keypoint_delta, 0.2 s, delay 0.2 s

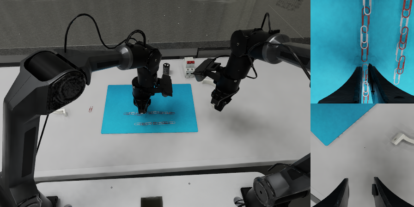R 200 497 417, 0 100 -3, 63 2 78, 26. L -42 564 455, 0 100 -1, 2 -1 -100, 9. Camera 596, 0 76 64, 100 0 0

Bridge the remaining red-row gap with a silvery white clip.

R500500500497500496502500503 L502508500499500507500500490
